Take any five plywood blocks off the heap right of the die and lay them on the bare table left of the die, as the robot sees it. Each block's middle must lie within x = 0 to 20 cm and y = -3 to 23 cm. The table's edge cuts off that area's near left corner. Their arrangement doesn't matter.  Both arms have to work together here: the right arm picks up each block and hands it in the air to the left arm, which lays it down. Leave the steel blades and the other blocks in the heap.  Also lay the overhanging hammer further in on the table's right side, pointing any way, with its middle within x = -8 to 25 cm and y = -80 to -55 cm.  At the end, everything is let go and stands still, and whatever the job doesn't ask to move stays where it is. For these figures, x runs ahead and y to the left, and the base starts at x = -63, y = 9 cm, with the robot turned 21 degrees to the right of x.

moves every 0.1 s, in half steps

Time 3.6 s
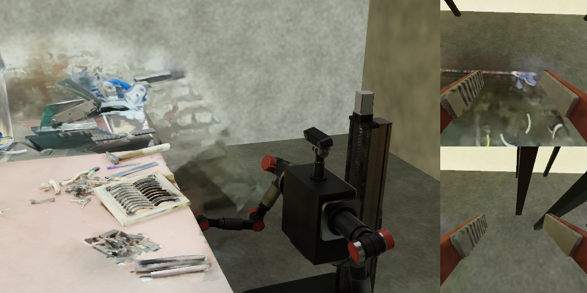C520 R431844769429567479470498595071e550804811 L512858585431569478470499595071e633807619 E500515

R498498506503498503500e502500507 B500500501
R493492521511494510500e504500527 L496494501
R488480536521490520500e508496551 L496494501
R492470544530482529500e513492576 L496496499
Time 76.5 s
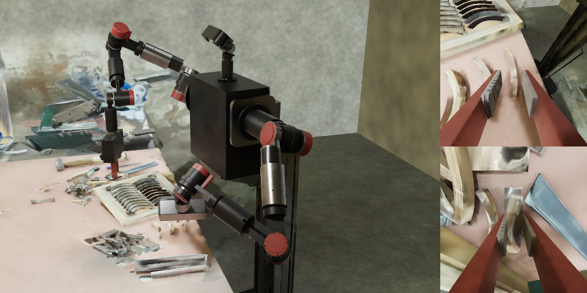C520 R403695706500600501508499600017e400577762 L473694615495565576600499507025e537667529 E491549

R500478500 L501480496
R500478500 L501480496500500500518
R500474500 L499474496500500500518
R498472499 L499472496500500500509
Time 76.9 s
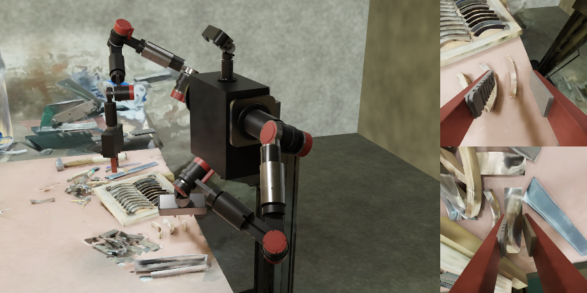C520 R403690706500600501508499600017e402575764 L473688614495565576600499507043e535665528 E491549

R500472500 L500474494
R500478500 L499480496
R500490500 L501490498
hold
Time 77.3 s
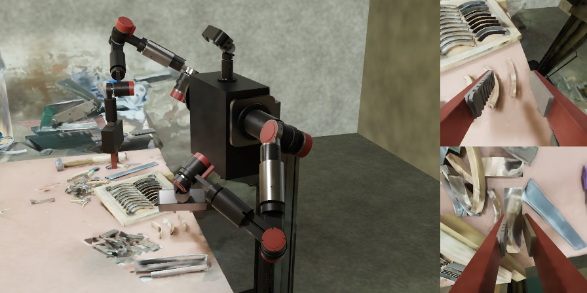C520 R403686706500600501508499600017e403573766 L473685614495565576600499507043e534663527 E491549

hold
hold
R497498495499502502490e501500498
R491492481499510502490e500498485
R487486460501520504490e500498465
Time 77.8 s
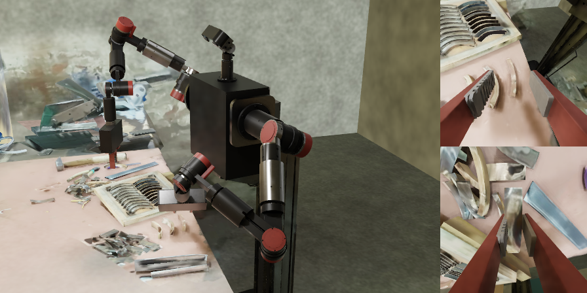C520 R402685705499600500512500599017e403573765 L473685614495565576600499507043e534663527 E491549

R483480438500528506490e502500446
R487476421500534506490e504502434
R495472408498538506490e507504423
R508472400497542503490e511506418
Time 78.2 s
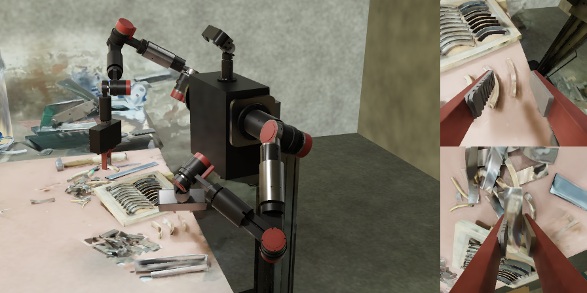C520 R399679685494600500542502591016e404574749 L473685614495565576600499507043e534663527 E491549

R519472397497546501490e516510413
R534474395497546501490e521514410
R546476399496546499490e526516414
R554478408497544495490e529516421
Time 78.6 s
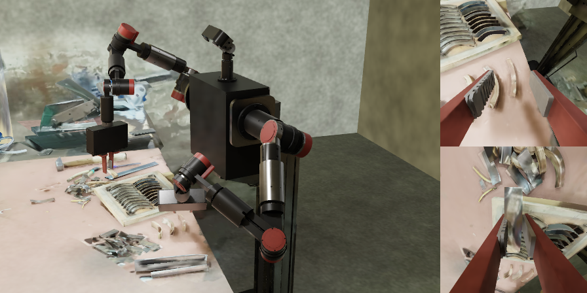C520 R406673663494600500572504569016e409576731 L473685614495565576600499507043e534663527 E491549

R559482418498540493490e531518428
R559488432500534494490e530518438
R552490447500528494490e526516449
R541492460499522496490e521510465
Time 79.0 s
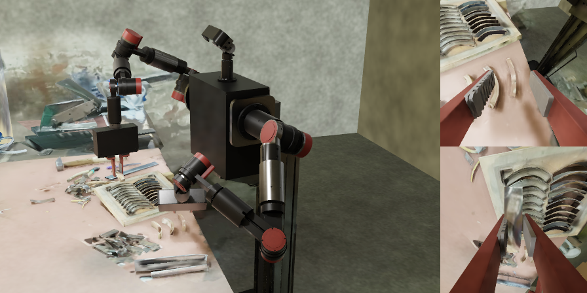C520 R417671650499600500586501550016e414580719 L473685614495565576600499507043e534663527 E491549

R525496480501512498490e513506479
R510500495e505502491
hold
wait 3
L489498503500496500500e492504504
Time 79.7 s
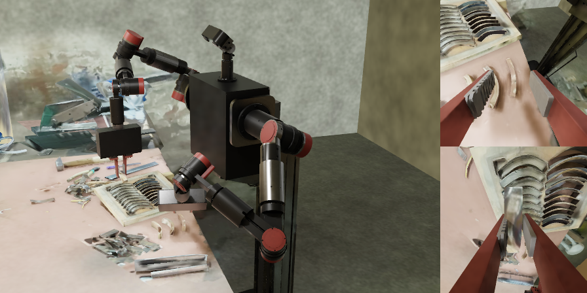C520 R420670648500600500589500546016e416580716 L473685614495565576600499507043e534663527 E491549

L455494511498490499500e467514517
L417488525497482501500e432522536
L387476540497474501500e411524552
L370460554499470502500e389518568
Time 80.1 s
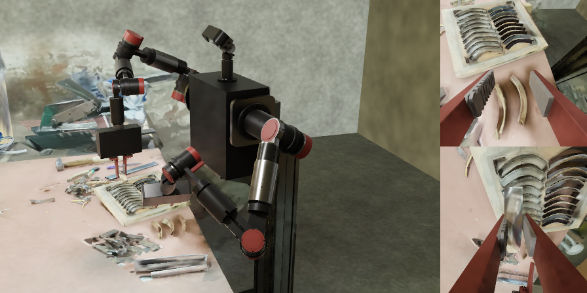C520 R420670647500600500589500546016e416580716 L453681620482566573597499524043e519667536 E491549

L370444562499470502500e384506577
L380434569501472503500e386492582
L399430569503476505500e405484577
L423438558503480503500e425480565
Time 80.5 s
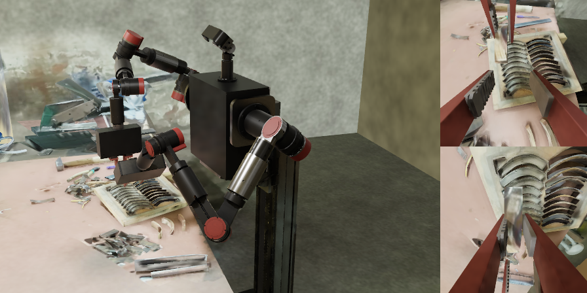C520 R420670647500600500589500546016e416581716 L429668634467565568590499544043e498666551 E491549

L457460537501490503500e456484539
L485484516e485494516
L499496504
hold
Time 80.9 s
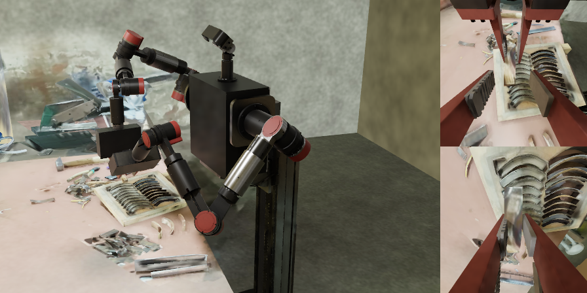C520 R420670648500600500589500546016e416581716 L426664637464564568589500546043e493665556 E491549

hold
hold
L497504503500500500488
L496506507500500500488
L494506506500498500494
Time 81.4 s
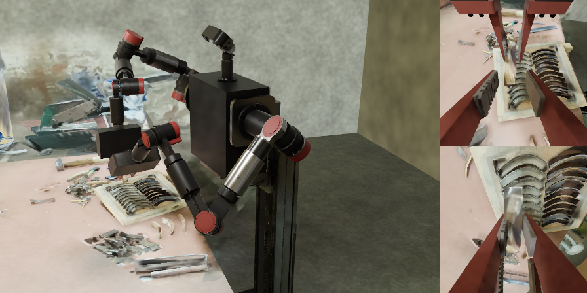C520 R420670648500600500589500546017e416581716 L425665637464565567588500547033e493665556 E491549

L494506506
L496506505
L496504505
L496504505
